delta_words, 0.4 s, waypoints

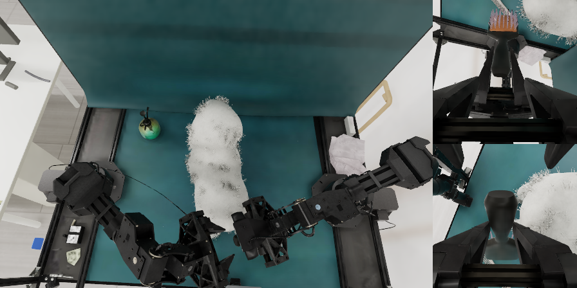R 87 695 66, -47 87 -14, -32 -2 95, 22. L 29 626 47, 60 77 22, -35 0 94, 48. Camera 1010, 2 90 43, 100 -2 0

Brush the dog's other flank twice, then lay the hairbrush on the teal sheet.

R left 1 away 1 tipaway 0 close 22 L left 3 up 12 cw 1 tipright 1 close 1
